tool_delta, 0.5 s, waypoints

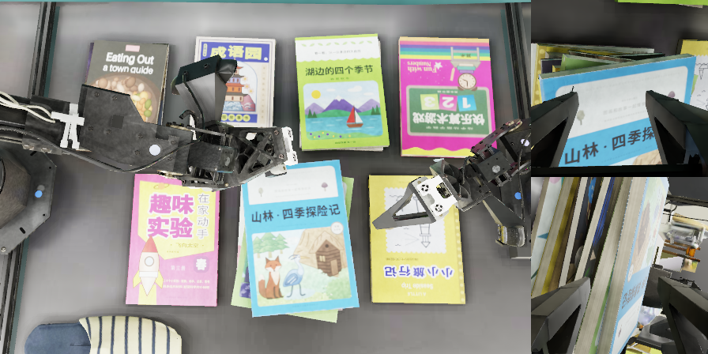R 164 694 114, -81 35 -47, -27 -93 -23, 47. L -14 659 192, 41 89 21, 89 -44 11, 46. Camera 809, -2 97 25, 100 2 0

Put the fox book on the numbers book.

R508497504490507504501 L430472482526487505493
